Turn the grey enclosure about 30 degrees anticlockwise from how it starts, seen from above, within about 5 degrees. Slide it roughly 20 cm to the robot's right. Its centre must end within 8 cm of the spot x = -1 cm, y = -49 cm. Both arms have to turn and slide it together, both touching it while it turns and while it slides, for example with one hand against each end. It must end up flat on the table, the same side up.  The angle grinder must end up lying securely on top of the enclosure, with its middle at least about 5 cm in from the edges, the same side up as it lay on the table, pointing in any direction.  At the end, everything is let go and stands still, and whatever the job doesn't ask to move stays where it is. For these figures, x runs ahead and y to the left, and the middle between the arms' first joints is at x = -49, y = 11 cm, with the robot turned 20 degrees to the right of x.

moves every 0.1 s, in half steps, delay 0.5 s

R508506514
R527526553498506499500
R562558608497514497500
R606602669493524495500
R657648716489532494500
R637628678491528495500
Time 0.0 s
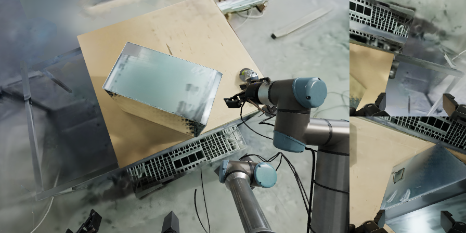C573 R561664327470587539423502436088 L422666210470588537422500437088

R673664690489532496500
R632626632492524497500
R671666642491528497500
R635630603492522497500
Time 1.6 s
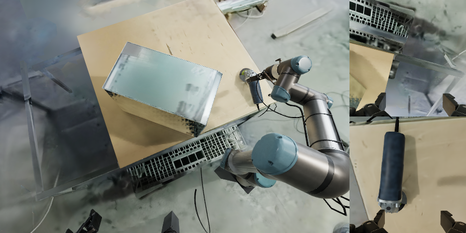C573 R624726380489593535405500469088 L422666210470588537422500437088

R506508500
R503504499
hold
hold
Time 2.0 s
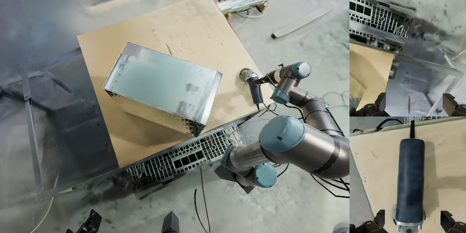C573 R635738381492594533403500475088 L422666210470588537422500437088

hold
hold
hold
R496510505500502500500
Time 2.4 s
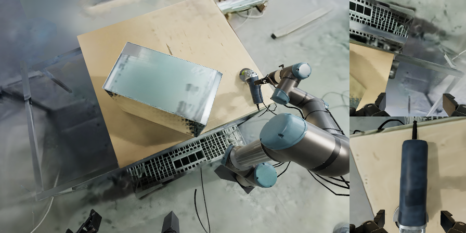C573 R636739381492594533403500476088 L422666210470588537422500437088

R494520511
R490530515500504500500
R489538517
R489542517500504500500
R491544518
R491544518500504500500
R491544518
R493546519
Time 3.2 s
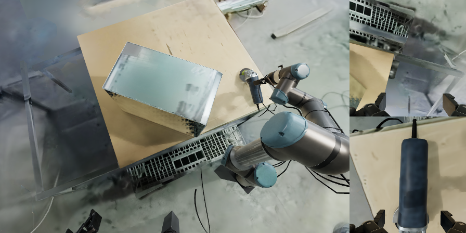C573 R636741382492594534403500477088 L422666210470588537422500437088

R494546517
R496546518
R496546516
R496546516
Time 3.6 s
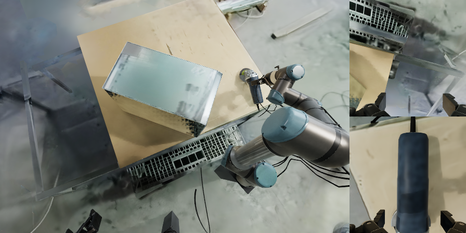C573 R635747384492594534402500478088 L422666210470588537422500437088

R496544516
R496536511
R496532511
R496530511
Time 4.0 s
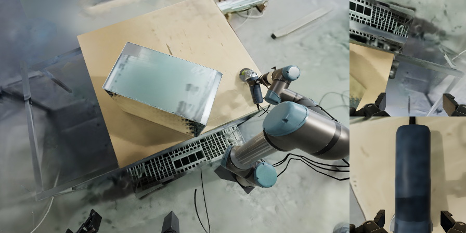C573 R634752386493594534402500479088 L422666210470588537422500437088

R497524509
R499520508
R499518508
R500512506
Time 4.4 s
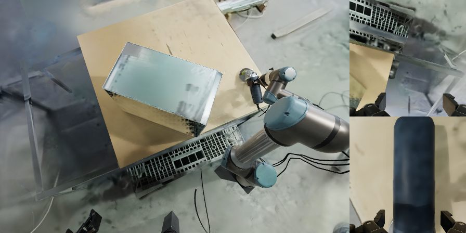C573 R634757388493594534402500479088 L422666210470588537422500437088

R500508504
R500504504500500500460
R501502503500500500460
R499500502500500500460
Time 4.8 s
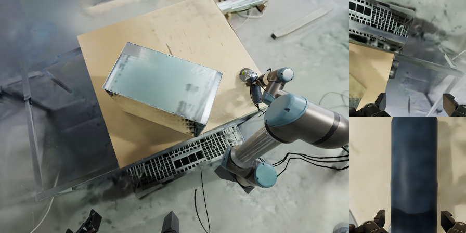C573 R633760389493594534402500479088 L422666210470588537422500437088

hold
R499498502500500500460
R498498499498500499460
R498498499500500500460
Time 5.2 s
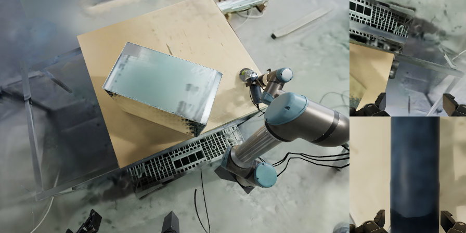C573 R633762389493594534402500479088 L422666210470588537422500437088

R498498499500500500460
hold
hold
hold
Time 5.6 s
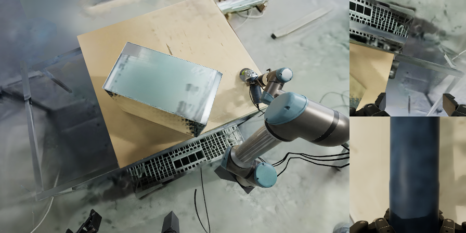C573 R633762390493594534402500479066 L422666210470588537422500437088

hold
R498490499
R498484499
R498472499
R500460500
R501452503
R503448503
R503458503
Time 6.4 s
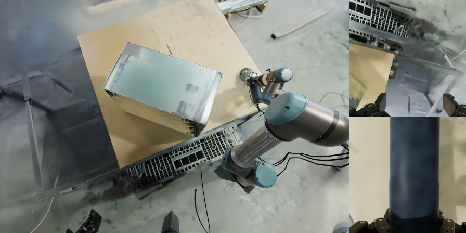C573 R633762390493594533402500479066 L422666210470588537422500437088

R503468503
R503478503
R503486503
R503490503
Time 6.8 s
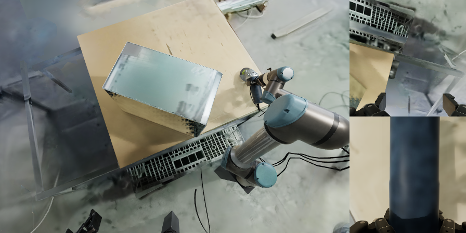C573 R633759389492594533402499479066 L422666210470588537422500437088

R503494503
hold
hold
hold
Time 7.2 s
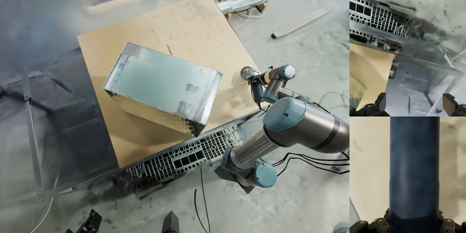C573 R633755389492594533402499479066 L422666210470588537422500437088

hold
R500504500
R500504500
R498504499
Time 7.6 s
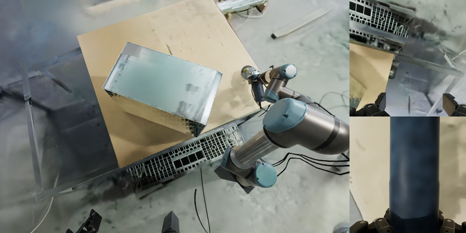C573 R633753389493594534402500479066 L422666210470588537422500437088

R498504499
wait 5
R494490504
R483460517
R462416533
R435356548
R403298554
R371244548499500497490
R391286534
R371258514
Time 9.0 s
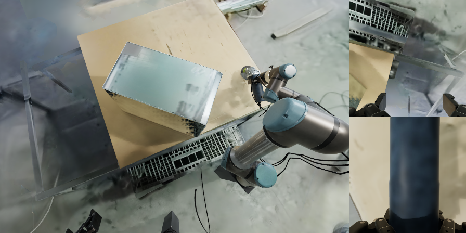C573 R632753390492594533402499479066 L422666210470588537422500437088

R405320503
R383286482
R366258459
R389300459
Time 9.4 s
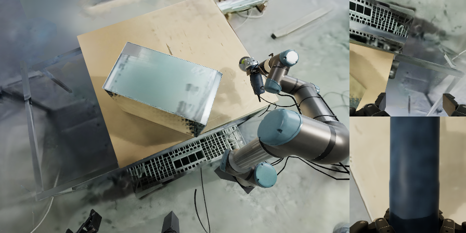C573 R622733396493594533402500479066 L422666210470588537422500437088

R380282438
R384290423
R393302415502500501490
R411336422
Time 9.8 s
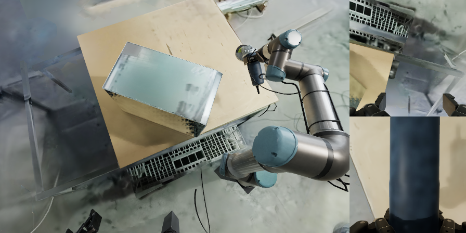C573 R608708397493595532402500479066 L422666210470588537422500437088

R441386442
R466430464
R484460479
R493478489
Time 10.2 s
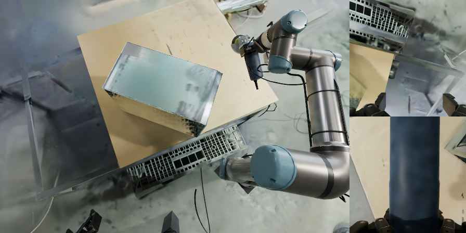C573 R594683391493595532402500479066 L422666210470588537422500437088

R498486495
R499490497
R501492498
R500494500
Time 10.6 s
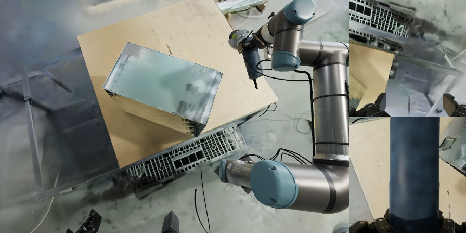C573 R585668383493594532402500479066 L422666210470588537422500437088

hold
hold
hold
hold
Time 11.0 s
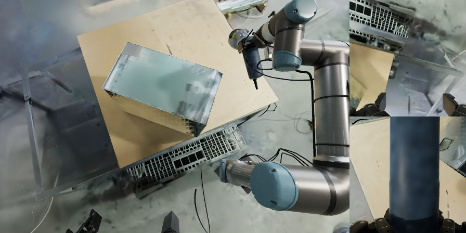C573 R584666383493594533402500479066 L422666210470588537422500437088

hold
R485502505500498500490
R441500515500492500490
R374496528500482500490
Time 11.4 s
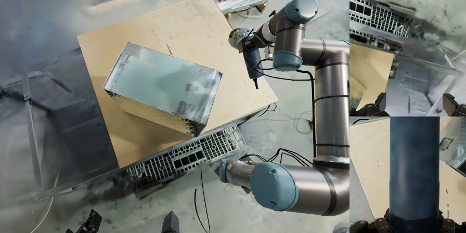C573 R584665382493594533402500479066 L422666210470588537422500437088

R293496536500472500490
R210496534500462500490
R252498524500468500490
R198502503500462500490
R274504495500472500490
R216510472500464500490
R283510471500472500490
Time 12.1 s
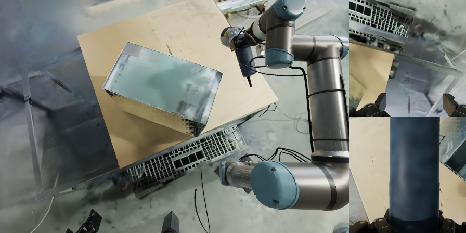C573 R571664385491594532404500473066 L422666210470588537422500437088

R225516443500466500490
R290514450500474500490
R244520420500470500490
R307516435500478500490
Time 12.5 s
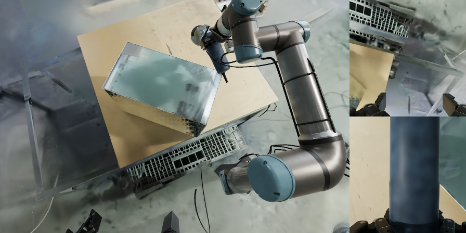C573 R539664387486594531409500459066 L422666210470588537422500437088

R281522412500474500490
R287524402500474500490
R314522408500478500490
R364518428500484500490
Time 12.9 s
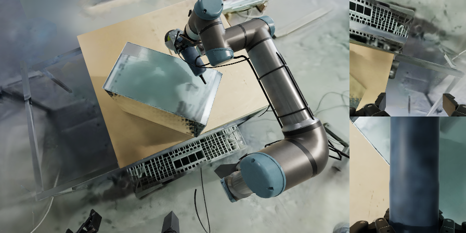C573 R509665382482594529415500448066 L422666210470588537422500437088

R417512454500490500490
R455508477
R478504490
R491504497
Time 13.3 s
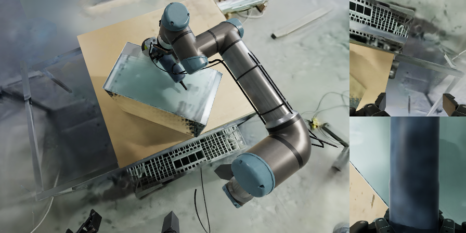C573 R483667372479594527421500439066 L422666210470588537422500437088

R496502499
hold
hold
hold
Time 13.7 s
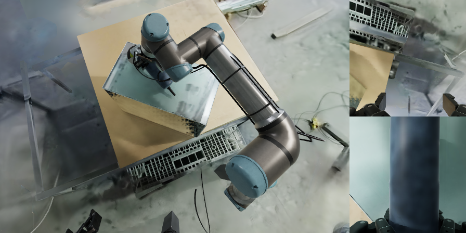C573 R470669365478594526424500435066 L422666210470588537422500437088

hold
R502510501
R502518501
R500526500
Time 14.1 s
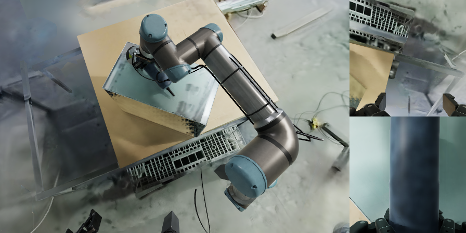C573 R469669365478594526425500434066 L422666210470588537422500437088

R502528501
R502526501
R502522501
R503516499
R503514499
R503508499500500500522
R503504499500500500522
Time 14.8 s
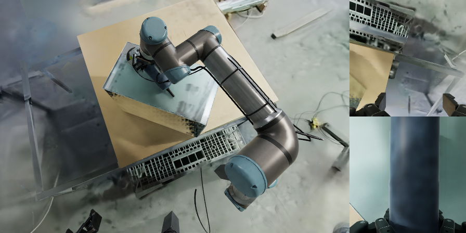C573 R469672365478594526425500434066 L422666210470588537422500437088

R503502499500500500522
R503502499500500500522
R503502499498500499520
R503506499
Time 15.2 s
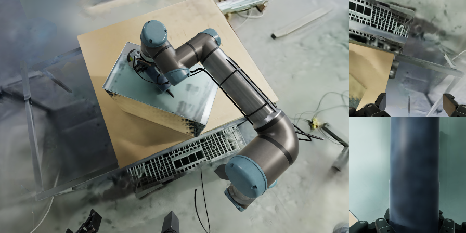C573 R469675365478594526425500434066 L422666210470588537422500437088

R503504499
R501504498
hold
hold
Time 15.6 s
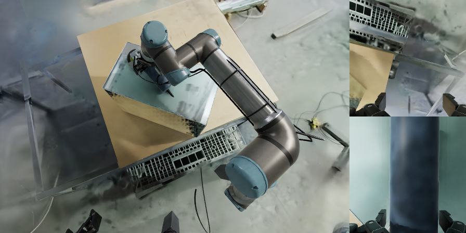C573 R469674365477594526425500434086 L422666210470588537422500437088

hold
hold
hold
R501488498
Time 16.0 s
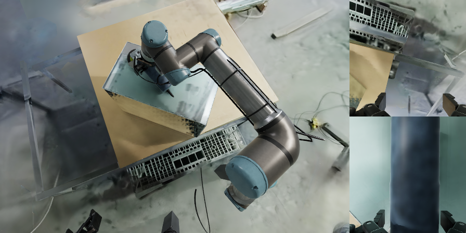C573 R470675365478594526424500434088 L422666210470588537422500437088

R504478495
R508466490
R510460489
R511452487
R512448485
R512448485
R514448486
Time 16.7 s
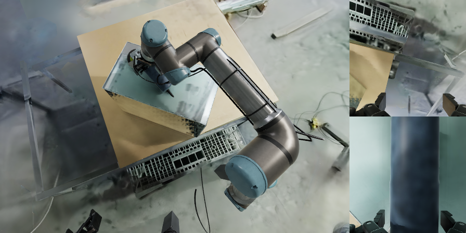C573 R470674365478594525425500434088 L422666210470588537422500437088

R514448486
R514448486
R514448486
R514448486
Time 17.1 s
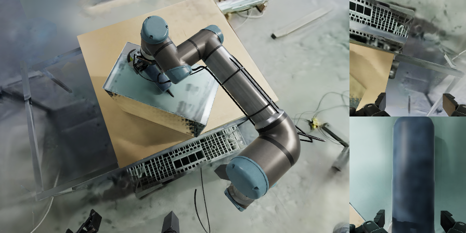C573 R471670364478594525425500434088 L422666210470588537422500437088

R514448486502500501460
R514448486502500501460
R514448486502500501460
R510458489
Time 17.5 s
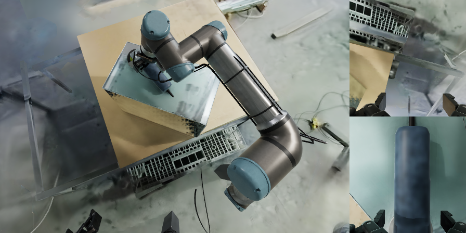C573 R472664362478594525425500434088 L422666210470588537422500437088

R507470492502500501460
R505480493502500501460
R503488497500500500460
R503492497500500500460
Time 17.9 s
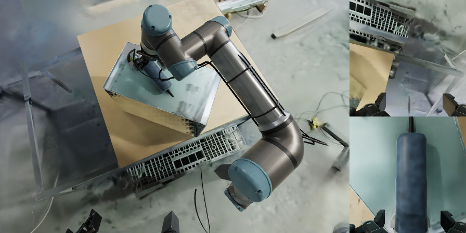C573 R473659361478594525425500434081 L422666210470588537422500437088

R503492497500500500461
R503496499500500500475
R501496498500500500489
R500498500500500500493
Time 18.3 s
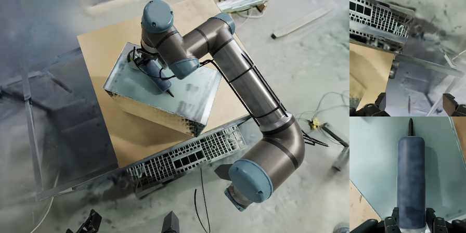C573 R474655360478594525425500434043 L422666210470588537422500437088

hold
hold
hold
hold
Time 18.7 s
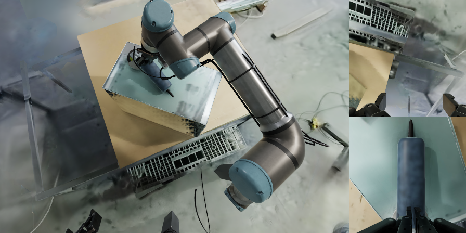C573 R474655360478594525425500434005 L422666210470588537422500437088

hold
L500500506
L501500526501506498500
L503498555500514496500
L506498594501526492500
L506500632502536490500
L505506670503548486500
L505514706506556485500
L503524740508564484500
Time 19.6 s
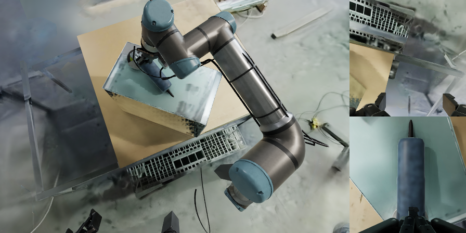C573 R474654359478594525425500434000 L422666211471588537422501438088

L499538766511572483500
L499534711509556486500
L497550723514562486500
L494568735520566486500
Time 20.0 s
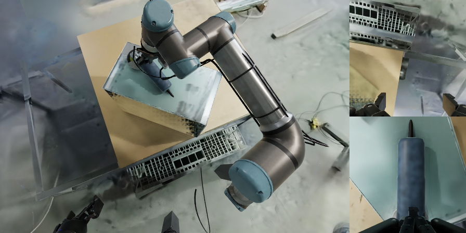C573 R474654360478594525425500434000 L423666225480589541414504449088

L491590761526574486500
L492578710523558489500
L490596718528562489500
L488618717532564488500
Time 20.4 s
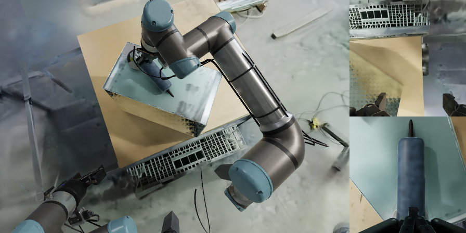C573 R474654360478594525425500434000 L423669254498588547404512474088

L484644729538570489500
L487620679533556491500
L486638672538556490500
L485654661542556490500
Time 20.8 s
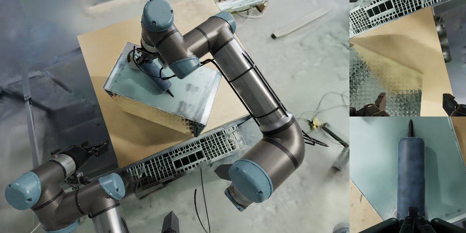C573 R474654360478594525425500434000 L422678282517583552402518502088

L487674657548556490500
L486690646552556492500
L490694626552554492500
L490688601551548493500
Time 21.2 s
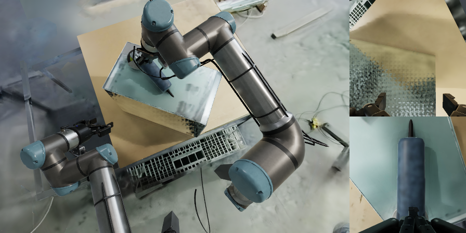C573 R474654360478594525425500434000 L421693307535575556407521530088

L493674576547542494500
L497652554543534494500
L497624537534526495500
L500592523525518496500
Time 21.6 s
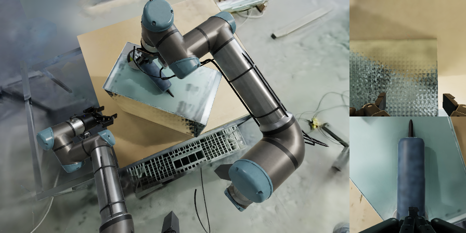C573 R474654360478594525425500434000 L419712326551562559418516554088

L500560513516512497500
L500534506510506497500
L499518504506504500500
L499510502
